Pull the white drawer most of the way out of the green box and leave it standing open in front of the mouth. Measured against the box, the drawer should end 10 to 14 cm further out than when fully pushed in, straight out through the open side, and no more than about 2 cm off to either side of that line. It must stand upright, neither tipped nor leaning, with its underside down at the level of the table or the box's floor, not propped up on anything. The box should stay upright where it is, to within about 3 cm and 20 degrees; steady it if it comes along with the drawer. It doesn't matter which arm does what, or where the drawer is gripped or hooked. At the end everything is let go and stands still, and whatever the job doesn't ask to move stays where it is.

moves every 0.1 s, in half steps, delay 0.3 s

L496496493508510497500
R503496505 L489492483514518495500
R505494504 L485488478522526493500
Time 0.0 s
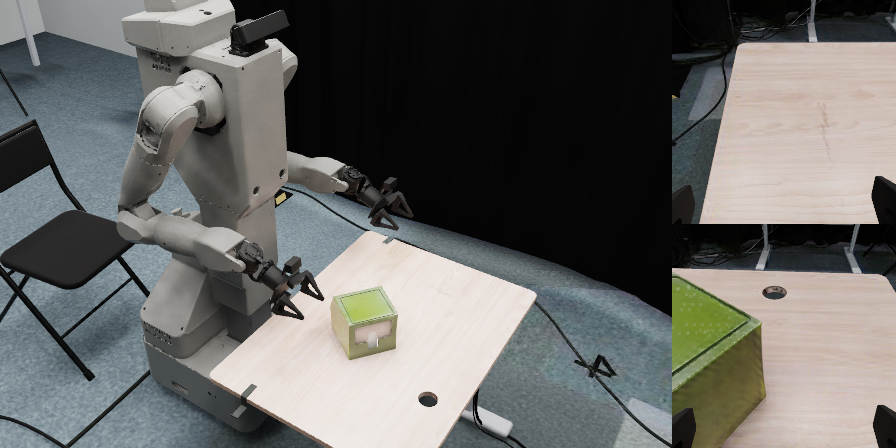C534 R486787571579534449446499416089e355780662 L554788671577535446443499418089e420780757

R505496504 L481482472523532492500
R502496503 L478480464523534492492
R502498503 L479482466524532489492
L476482461524534489490
L473484460525534490495
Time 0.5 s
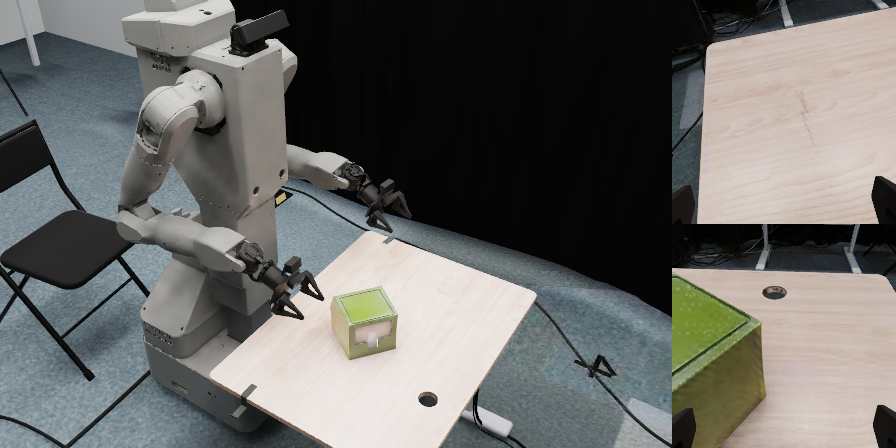C534 R486787571579534449446499416089e355780662 L550788667567542439429513431087e429779767

L475482459525532490490
L474480457524532489493
L471482454524534489489
L473484456525532490493
L474482455525532490489
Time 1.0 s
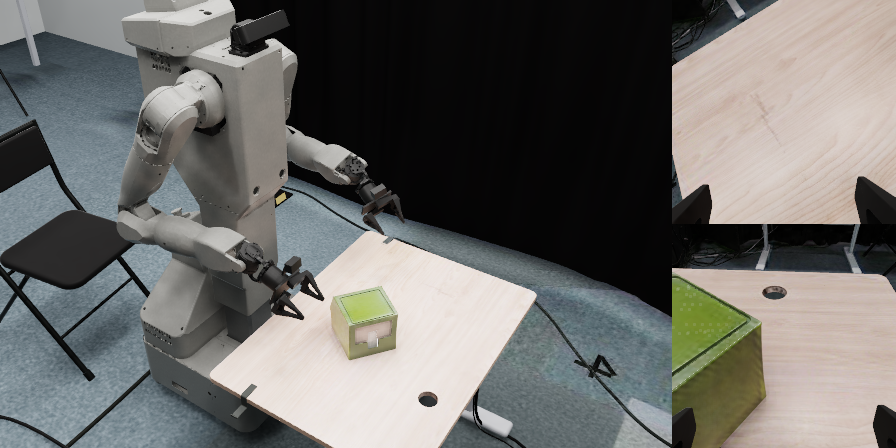C534 R486787571579534449446499416089e355780662 L543785657552552432414530458070e450777779

L475478452524532489493
L476480454523532487489e610482484
L476482454523532487493
L474482450524532489490
L473484449525534490494e616476453
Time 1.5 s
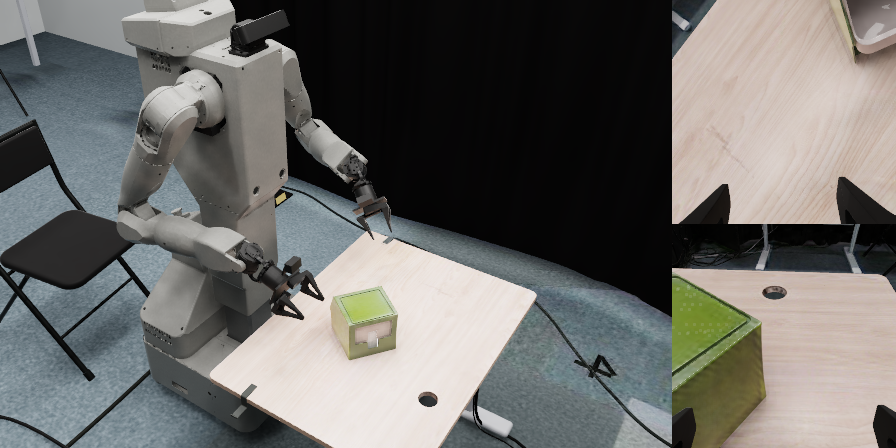C534 R486787571579534449446499416089e355780662 L534783646535564432409542492052e477773781

L471486447528536488491e619472441
L470484441532538486495e625468428
L465484437533542485494e628464414
L461484435536546485500e630460400
L460486433539550483500e630456388
